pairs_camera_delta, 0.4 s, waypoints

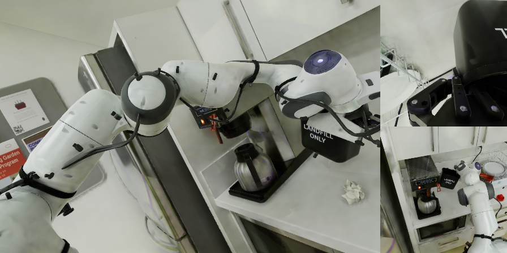R 543 -3 638, 73 42 54, -42 -34 84, 6. Camera 472, -45 -88 -11

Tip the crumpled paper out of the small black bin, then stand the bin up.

position x=+18 y=-12 z=+4 rotation rx=-14.7 ry=-9.9 rz=-14.6 grip=-6
